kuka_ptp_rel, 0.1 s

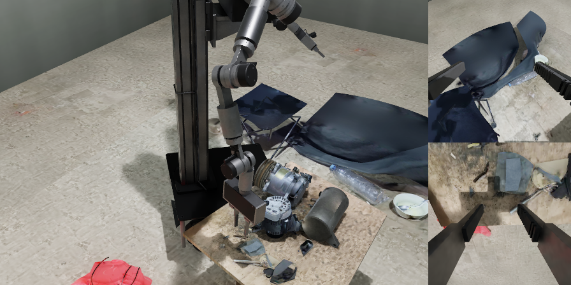R joints 47 -43 -108 -55 105 21 -87, -70 -604 117, -2 6 -100, 46 -88 -7, 45. L joints -78 -88 103 -100 17 43 -20, 585 399 285, 73 2 -68, 1 -100 -3, 92. Torso joints 666. Base. Camera -389 -1744 1281, 16 81 -56, 98 -19 0

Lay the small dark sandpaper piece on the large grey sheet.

END
